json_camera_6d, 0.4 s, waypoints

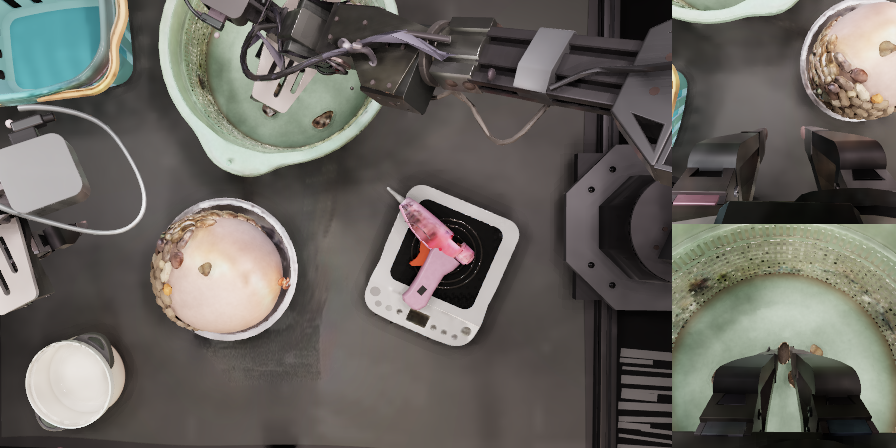R -79 -221 642, -45 -28 85, 44 -90 -7, 9. L -259 -13 497, 24 -11 96, 43 90 0, 27. Camera 689, -8 3 -100
{"right": {"position": [-0.079, -0.221, 0.642], "rotation": [-0.780, -0.342, -0.523, 0.437, -0.897, -0.065], "gripper": 0.009}, "left": {"position": [-0.259, -0.013, 0.497], "rotation": [0.871, -0.414, -0.265, 0.430, 0.903, 0.000], "gripper": 0.027}}

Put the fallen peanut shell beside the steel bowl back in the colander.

{"right": {"position": [-0.091, -0.226, 0.654], "rotation": [-0.763, -0.333, -0.553, 0.438, -0.897, -0.063], "gripper": 0.002}, "left": {"position": [-0.259, -0.013, 0.496], "rotation": [0.870, -0.414, -0.266, 0.430, 0.903, 0.000], "gripper": 0.028}}
